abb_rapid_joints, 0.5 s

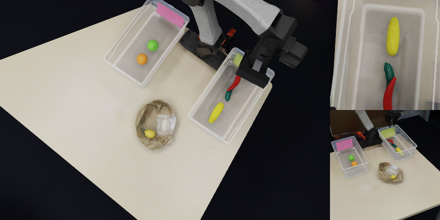R joints 95 67 57 -78 24 85, 17 178 168, 41 7 -91, 16 -99 0, 33. Camera 421 134 1092, -13 -10 -99, -61 79 0
MoveAbsJ [94.5,67.5,57.5,-77.7,24.5,84.9], vmax, fine, tool0;
g_MoveTo 33.1;

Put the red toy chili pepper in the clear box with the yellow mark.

MoveAbsJ [94.6,67.5,57.5,-78.1,24.5,85.0], vmax, fine, tool0;
g_MoveTo 33.2;
